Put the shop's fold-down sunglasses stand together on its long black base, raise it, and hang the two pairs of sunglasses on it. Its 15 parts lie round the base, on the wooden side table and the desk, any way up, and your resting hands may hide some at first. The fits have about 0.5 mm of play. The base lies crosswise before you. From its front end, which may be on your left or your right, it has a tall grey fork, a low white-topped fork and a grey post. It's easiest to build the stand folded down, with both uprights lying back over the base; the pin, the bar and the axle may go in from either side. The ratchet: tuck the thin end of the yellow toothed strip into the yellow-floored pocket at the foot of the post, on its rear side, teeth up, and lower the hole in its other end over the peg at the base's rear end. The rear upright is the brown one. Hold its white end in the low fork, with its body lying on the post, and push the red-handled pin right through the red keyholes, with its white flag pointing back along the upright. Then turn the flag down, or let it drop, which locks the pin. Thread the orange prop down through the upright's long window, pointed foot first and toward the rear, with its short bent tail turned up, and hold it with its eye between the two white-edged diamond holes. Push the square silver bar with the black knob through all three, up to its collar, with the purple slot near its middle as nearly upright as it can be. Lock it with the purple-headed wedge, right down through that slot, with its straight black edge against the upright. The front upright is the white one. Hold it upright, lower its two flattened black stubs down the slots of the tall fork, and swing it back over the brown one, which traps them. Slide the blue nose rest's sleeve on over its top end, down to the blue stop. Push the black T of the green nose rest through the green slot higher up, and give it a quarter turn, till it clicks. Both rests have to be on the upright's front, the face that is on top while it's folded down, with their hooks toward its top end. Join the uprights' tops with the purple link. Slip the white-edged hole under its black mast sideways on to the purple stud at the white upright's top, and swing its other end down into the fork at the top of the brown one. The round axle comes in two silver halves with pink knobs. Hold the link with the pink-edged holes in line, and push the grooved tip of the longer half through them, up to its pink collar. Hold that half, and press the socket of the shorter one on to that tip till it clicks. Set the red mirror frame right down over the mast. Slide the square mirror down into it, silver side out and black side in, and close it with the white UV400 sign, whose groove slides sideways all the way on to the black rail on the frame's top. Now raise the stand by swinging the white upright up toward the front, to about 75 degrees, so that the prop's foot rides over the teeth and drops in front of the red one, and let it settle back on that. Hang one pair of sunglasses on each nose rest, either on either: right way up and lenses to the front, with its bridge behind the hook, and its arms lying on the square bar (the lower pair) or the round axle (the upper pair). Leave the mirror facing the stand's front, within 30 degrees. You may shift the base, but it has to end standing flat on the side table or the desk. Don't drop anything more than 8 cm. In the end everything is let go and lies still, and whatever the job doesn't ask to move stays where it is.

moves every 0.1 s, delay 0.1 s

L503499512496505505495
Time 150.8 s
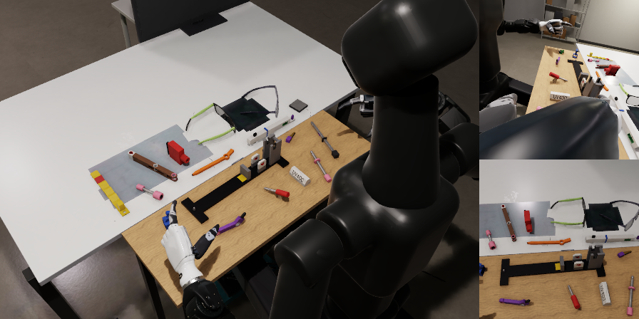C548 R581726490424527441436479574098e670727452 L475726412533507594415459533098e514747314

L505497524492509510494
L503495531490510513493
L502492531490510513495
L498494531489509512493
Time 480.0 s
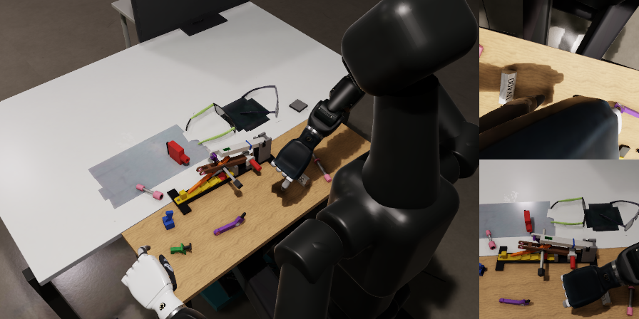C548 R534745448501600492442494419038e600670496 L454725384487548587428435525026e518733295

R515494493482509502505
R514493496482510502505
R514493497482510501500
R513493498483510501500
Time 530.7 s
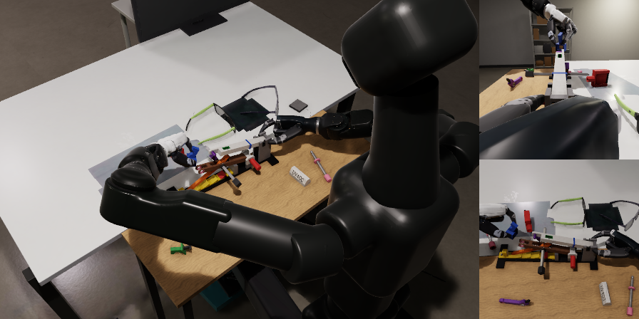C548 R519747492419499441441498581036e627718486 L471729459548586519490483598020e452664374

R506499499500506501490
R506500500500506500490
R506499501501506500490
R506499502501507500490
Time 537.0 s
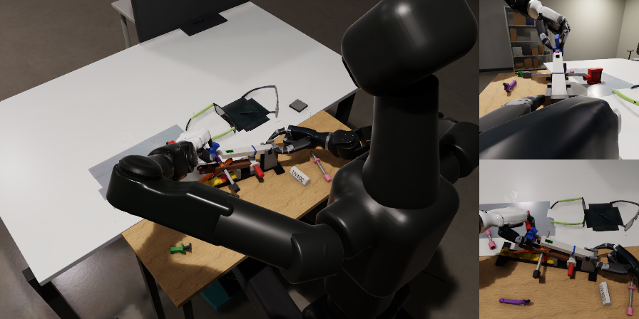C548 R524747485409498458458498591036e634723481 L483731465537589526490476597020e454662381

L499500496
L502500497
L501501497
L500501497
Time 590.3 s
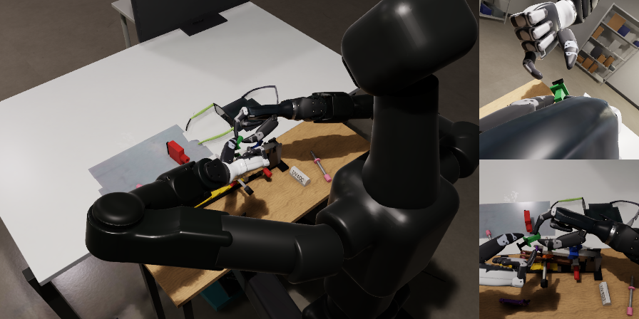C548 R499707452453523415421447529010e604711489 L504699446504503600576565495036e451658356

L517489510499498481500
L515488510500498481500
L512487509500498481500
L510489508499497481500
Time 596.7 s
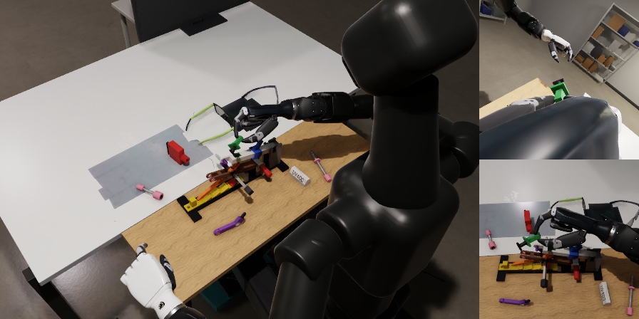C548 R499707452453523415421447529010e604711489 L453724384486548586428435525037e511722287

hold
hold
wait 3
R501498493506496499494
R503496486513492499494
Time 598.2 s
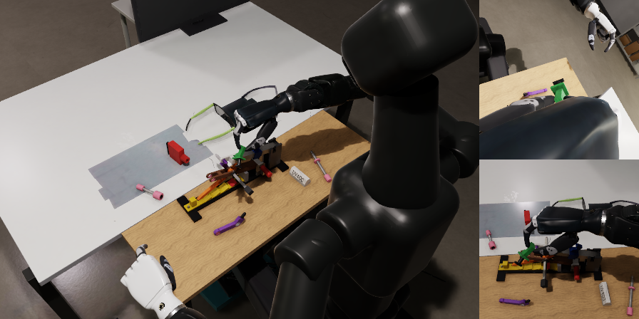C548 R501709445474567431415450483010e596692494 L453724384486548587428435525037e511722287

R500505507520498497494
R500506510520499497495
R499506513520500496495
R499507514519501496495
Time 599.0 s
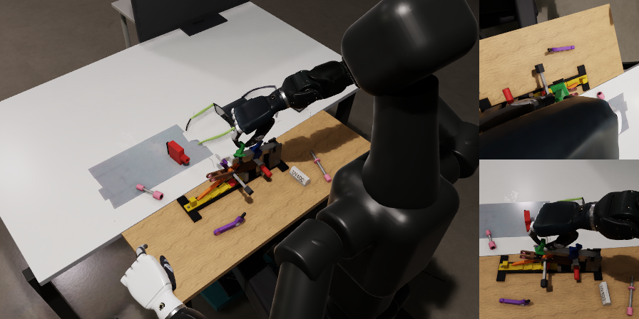C548 R502717460483597480409477465010e591676494 L453724384486548587428435525037e511722287

R500505520515506497495
R500504516513505497495
R501503515511504497495
R500500508506502499495e496503499
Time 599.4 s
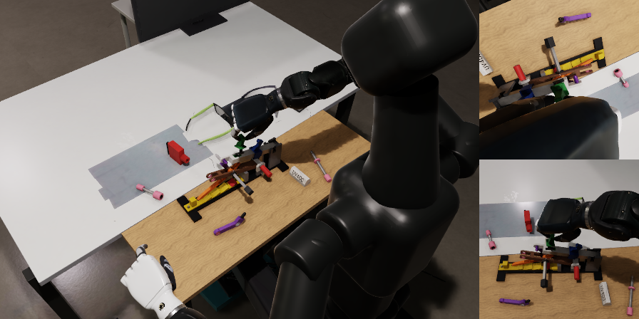C548 R502719467486599498406486469010e589674494 L453724384486548587428435525037e511722287

R499503504504501500495e497512499
R499508501502501499495
R500512500501501498495
R498509502502502499495
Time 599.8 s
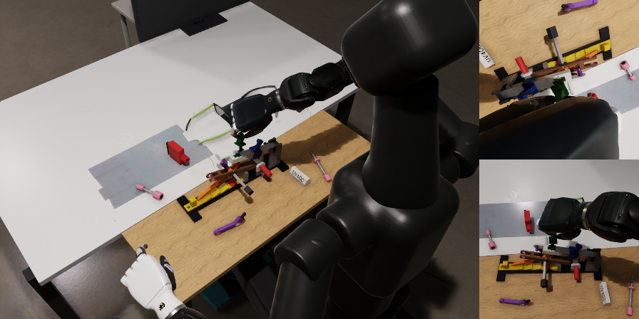C548 R501720468487599502406488469010e588676493 L453724384486548587428435525037e511722287

R499508503e497519499
R499508502502501499495e498523498
R500511500
R500508499
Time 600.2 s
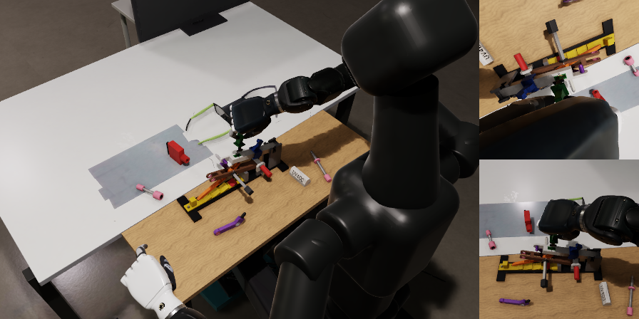C548 R501723469487599505405489471010e587680493 L453724384486548587428435525037e511722287

R500503500
hold
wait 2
R498503500503498501495
R496506500506495502495
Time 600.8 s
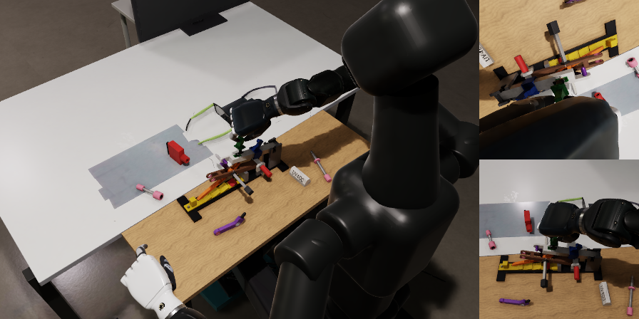C548 R501723470487599506405489470010e587682493 L453724384486548587428435525037e511722287

R497507498504496501495
R499506498e499519498
R499504499e500523497
R500507497
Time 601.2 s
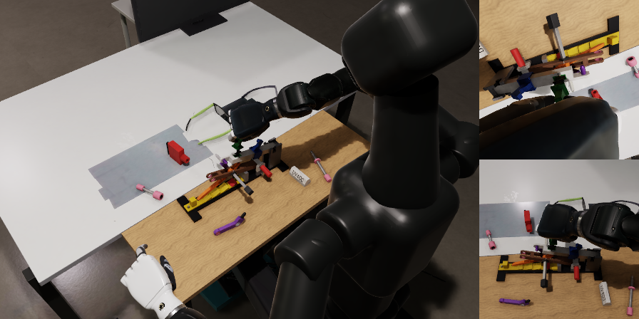C548 R500725469485598510407489466010e586685492 L453724384486548587428435525037e511722287

R499506498
R498501499
R497500499e497514496
R497500500e497517496
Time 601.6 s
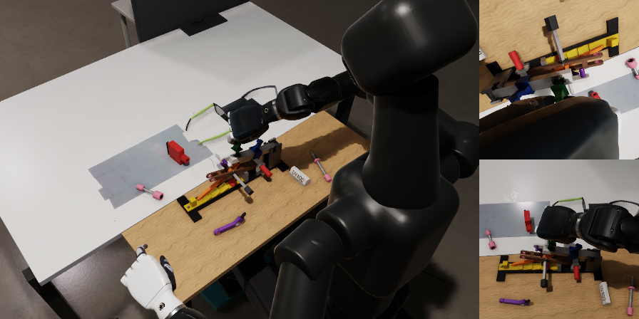C548 R499725470485598511406490466010e586689492 L453724384486548587428435525037e511722287

R497503498
R498503499
R500503500499500502495
R502504500500501505495e507521497
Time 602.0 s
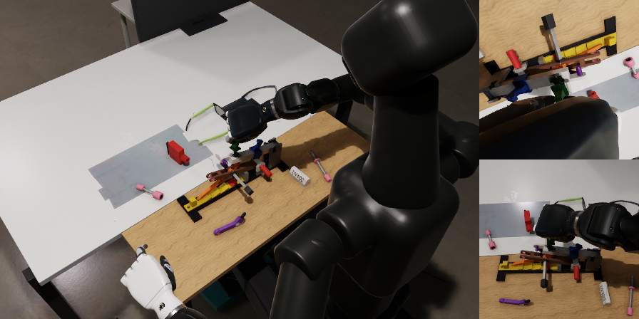C548 R498725470483598510407487467010e586695490 L453724384486548587428435525037e511722287

R504506499500502506495e509528496
R506508496499501505495
R505508495499501505495
R505507497500501505495e509526494
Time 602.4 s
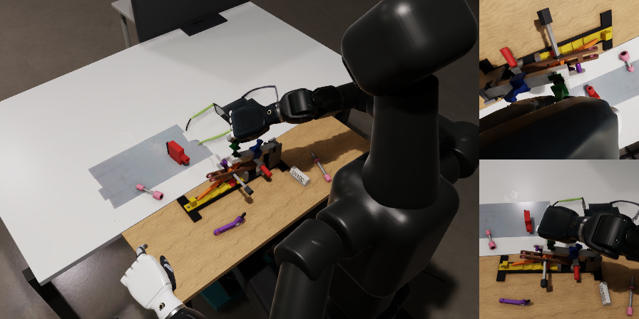C548 R498726470475596512407480468010e589701489 L453724384486548587428435525037e511722287

R505508497499501505495e509531491
R505510494498501505495
R505510494499501505495
R505511494499500505495
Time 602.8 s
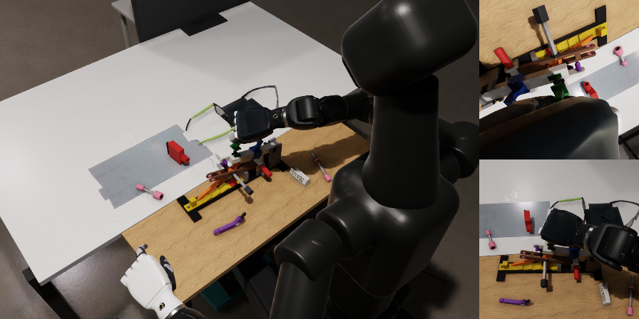C548 R499726470465592515409470470010e592710487 L453724384486548587428435525037e511722287

R504510495e506522491
R504510496e502516492
R503509496498500497495
R502508495499499497495
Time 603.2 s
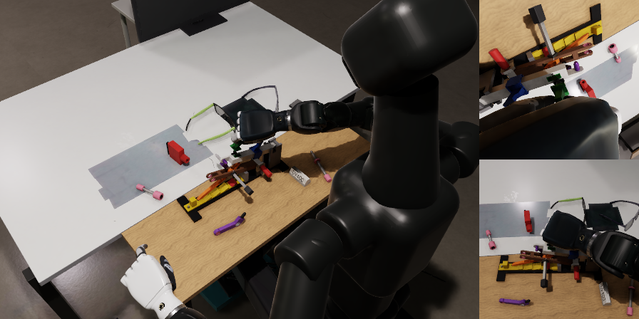C548 R500726470462591514410467470010e594714486 L453724384486548587428435525037e511722287

R502508495
R502508495
R502507495
R502507496
R502507496
R502507496
R502507496
R502507496
R502507496
R502507496
R504502497
R505497498
R506492500
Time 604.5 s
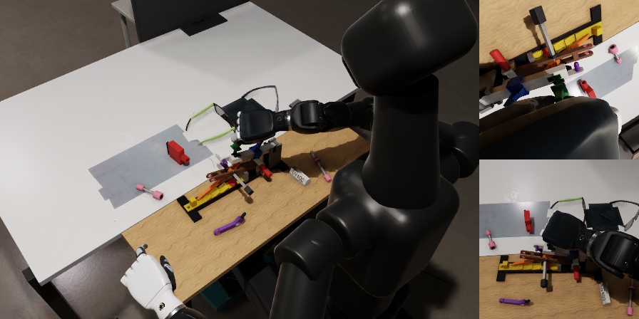C548 R500726469464592513410469470010e594714485 L453724384486548587428435525037e511722287

R504488503e498502498
R500490503e498507495
R497496501
R498499500
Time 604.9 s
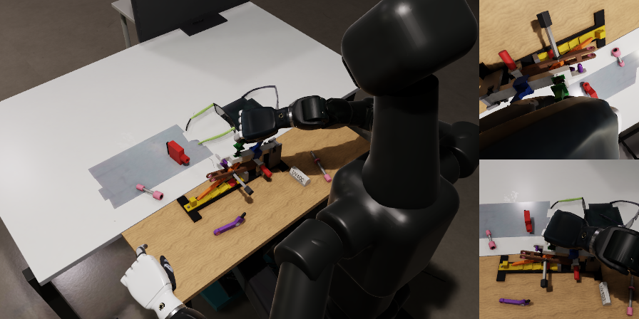C548 R502725469466593512409471469010e593714485 L453724384486548587428435525037e511722287

R498497502
R498495503
R498495503
R499495503
R499495504
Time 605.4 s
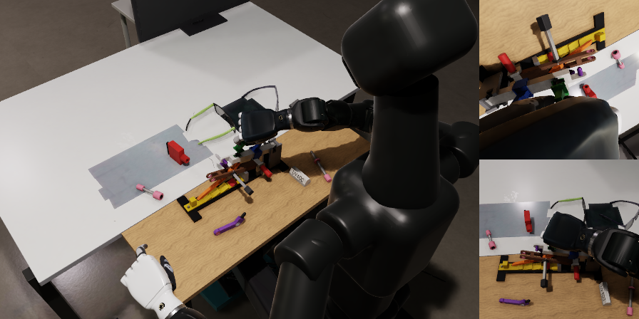C548 R502726469466593512409471469010e593715484 L453724384486548587428435525037e511722287

R499496503
R499497502
R499497501
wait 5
R502500503496496502495
R504500505492492504495
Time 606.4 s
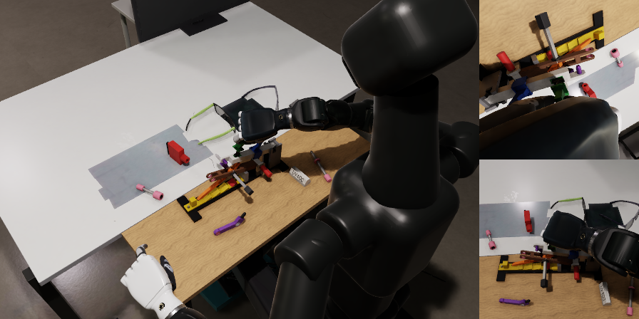C548 R501724468463592510411468467010e595715485 L453724384486548587428435525037e511722287

R507503511491493503495
R506506510495497500495
R504505506
R502503501
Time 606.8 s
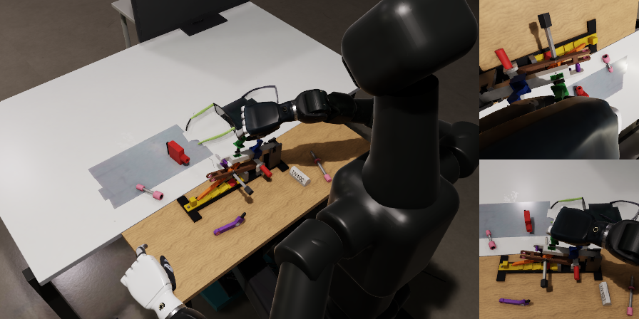C548 R502724471460592501414463464010e599715486 L453724384486548587428435525037e511722287

R501502499
R500502499
R501502499
hold
hold
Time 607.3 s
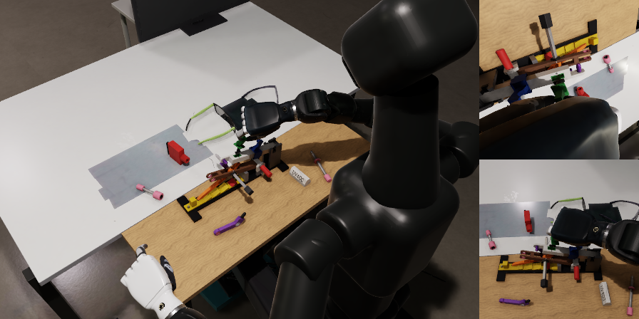C548 R502725471460592500414463464010e599715486 L453724384486548587428435525037e511722287

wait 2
R498502499498499499495
R496505498496499498495
R497503499
R498502499
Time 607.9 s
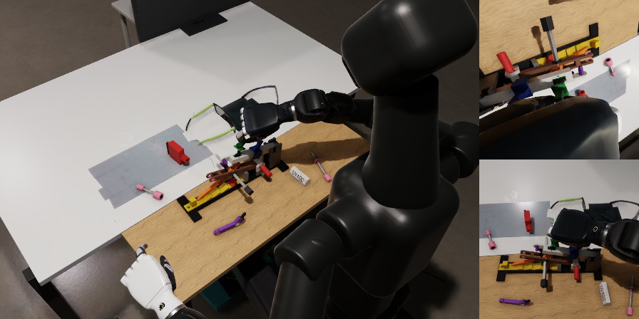C548 R502726471463593497414464465010e599715486 L453724384486548587428435525037e511722287

R498504499
R499503500
R500502501
R500501503
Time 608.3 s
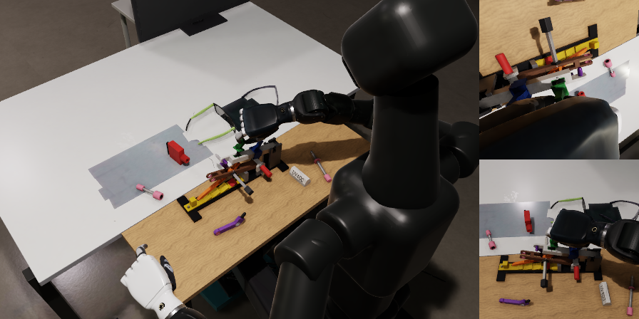C548 R502727470462592496414463464010e599716486 L453724384486548587428435525037e511722287

R500501504
R500501504
R500501505
R500501504
